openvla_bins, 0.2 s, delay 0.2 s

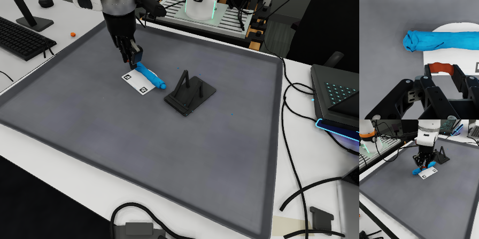R -159 -184 550, -8 49 87, 66 68 -32, 36. Camera 414, 2 -56 -83

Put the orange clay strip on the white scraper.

129 130 132 128 128 128 0
